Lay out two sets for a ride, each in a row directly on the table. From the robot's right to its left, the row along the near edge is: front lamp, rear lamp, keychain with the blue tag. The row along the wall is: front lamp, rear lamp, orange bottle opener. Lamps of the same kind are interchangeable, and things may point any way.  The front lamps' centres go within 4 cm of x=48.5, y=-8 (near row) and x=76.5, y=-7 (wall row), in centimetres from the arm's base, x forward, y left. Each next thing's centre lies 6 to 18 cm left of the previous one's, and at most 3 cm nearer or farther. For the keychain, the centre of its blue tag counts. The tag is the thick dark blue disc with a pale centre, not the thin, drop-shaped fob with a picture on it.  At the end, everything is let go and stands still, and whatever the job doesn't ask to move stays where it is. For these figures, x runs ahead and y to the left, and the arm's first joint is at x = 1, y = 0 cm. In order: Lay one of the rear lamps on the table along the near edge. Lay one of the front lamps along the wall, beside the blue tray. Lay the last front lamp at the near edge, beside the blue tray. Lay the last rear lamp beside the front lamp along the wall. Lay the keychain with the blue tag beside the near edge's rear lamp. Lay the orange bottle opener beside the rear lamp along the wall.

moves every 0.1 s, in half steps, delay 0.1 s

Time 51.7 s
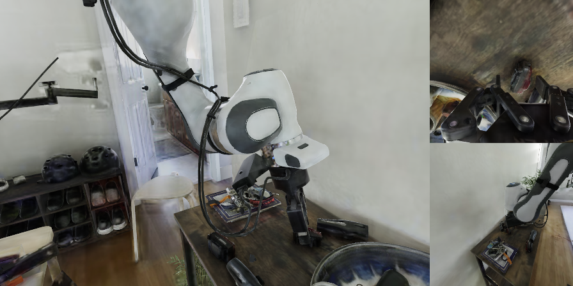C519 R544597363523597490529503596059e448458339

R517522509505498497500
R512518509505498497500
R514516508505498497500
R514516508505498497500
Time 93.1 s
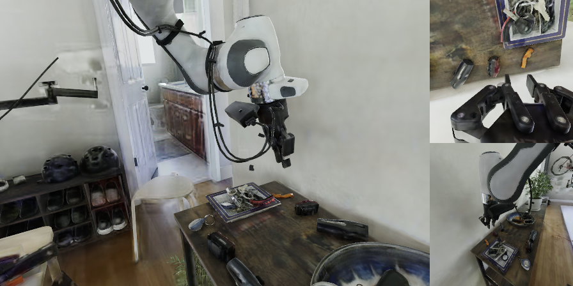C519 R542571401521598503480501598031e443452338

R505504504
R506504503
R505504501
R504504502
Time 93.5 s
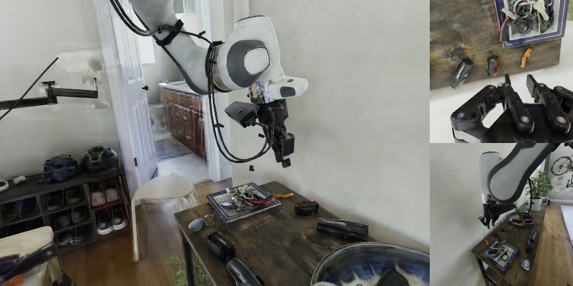C519 R542571402522598504480500598031e443452338

R504504502
R504504502
R504504502
R504504502
R504502502
R504500502
R504498502
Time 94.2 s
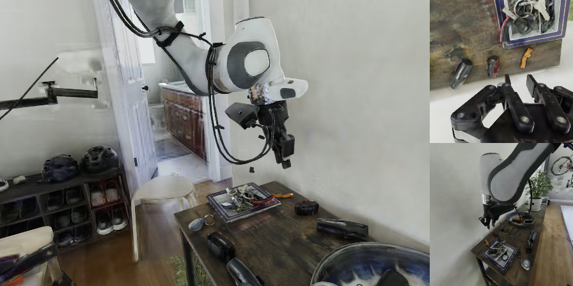C519 R542572402522598504480500598031e444453338

R504498502
R504498502
hold
hold
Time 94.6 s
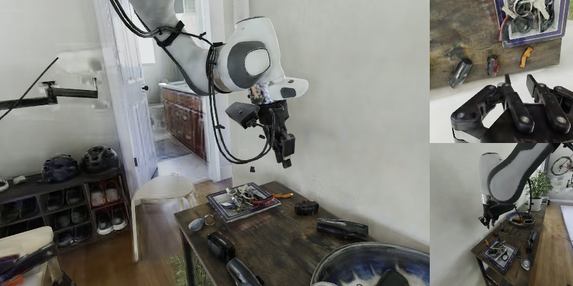C519 R543571402522597504480500598031e444453338

hold
hold
hold
hold
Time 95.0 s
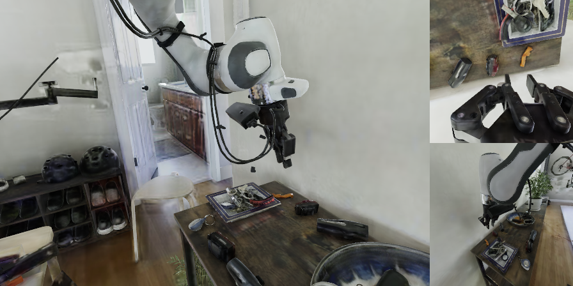C519 R543571402522597504480500598031e444453338

hold
hold
hold
hold
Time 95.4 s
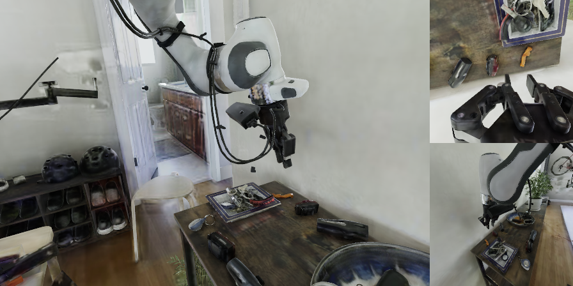C519 R543571402522597504480500598031e444453338

hold
hold
hold
hold
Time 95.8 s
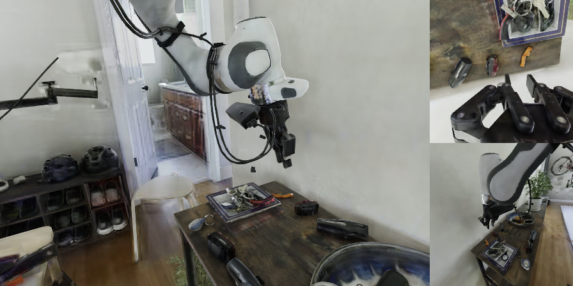C519 R543571402522597504480500598031e444453338

hold
hold
hold
hold
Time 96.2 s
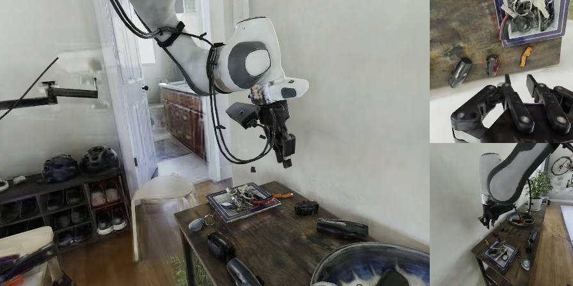C519 R543571402522597504480500598031e444453338

done
